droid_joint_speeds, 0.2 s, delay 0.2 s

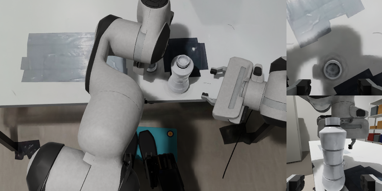R joints -33 27 23 -122 85 113 -101, 590 -197 91, 36 91 -21, 93 -37 -1, 75. L joints -31 46 15 -72 -12 116 -36, 697 -24 85, -1 1 -100, 91 -42 -1, 60. Camera 139 7 1127, 37 0 -93, -1 -100 0

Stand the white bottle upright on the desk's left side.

[0.00, 0.00, 0.00, 0.00, 0.00, 0.00, 0.00, 0.00, 0.00, -0.01, -0.01, -0.01, 0.01, 0.00, 0.00, 0.24]
